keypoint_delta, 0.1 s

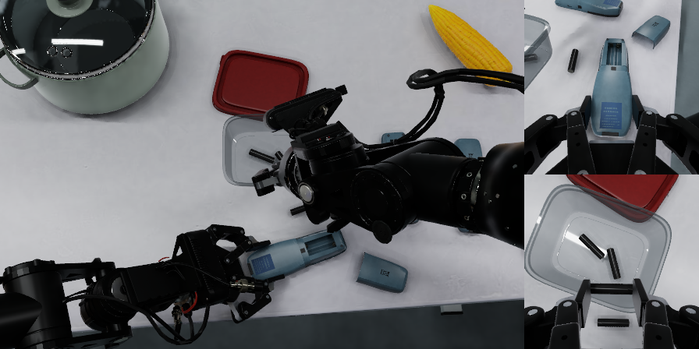R 39 794 269, -13 92 37, 93 -1 36, 41. L 6 857 137, 72 64 28, 37 0 -93, 52. Camera 877, -1 95 31, 100 1 0

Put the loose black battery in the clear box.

R492510513505494514486494507 L500500500485500538515500462
